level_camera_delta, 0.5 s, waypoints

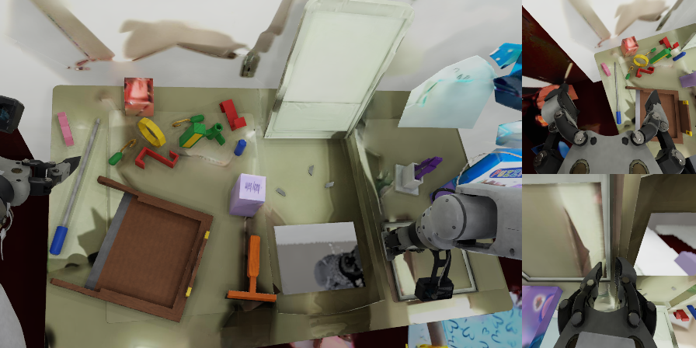R 501 854 214, 0 100 0, -99 0 -13, 22. L -181 655 281, 14 59 79, 99 -1 -17, 121. Camera 866, 22 90 37, 97 -24 0

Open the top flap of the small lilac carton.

R480440510502487502501
